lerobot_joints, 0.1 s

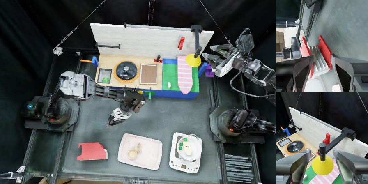R joints -35 -49 32 -17 36 19, 196 -234 416, 67 67 -31, 70 -71 -2, 40. L joints 6 32 5 -26 108 -118, -63 173 96, -49 71 -51, 34 -38 -86, 30. Camera -230 26 990, 38 1 -93, 6 -100 1
{"right_j1.pos": -34.6, "right_j2.pos": -49.2, "right_j3.pos": 32.3, "right_j4.pos": -16.7, "right_j5.pos": 35.7, "right_j6.pos": 19.5, "right_grip.pos": 66, "left_j1.pos": 6.5, "left_j2.pos": 32.0, "left_j3.pos": 4.8, "left_j4.pos": -25.9, "left_j5.pos": 107.5, "left_j6.pos": -117.9, "left_grip.pos": 50}

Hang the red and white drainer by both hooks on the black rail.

{"right_j1.pos": -34.3, "right_j2.pos": -48.1, "right_j3.pos": 33.1, "right_j4.pos": -18.3, "right_j5.pos": 35.9, "right_j6.pos": 20.2, "right_grip.pos": 65, "left_j1.pos": 9.3, "left_j2.pos": 33.7, "left_j3.pos": 17.9, "left_j4.pos": -41.8, "left_j5.pos": 105.0, "left_j6.pos": -116.3, "left_grip.pos": 52}
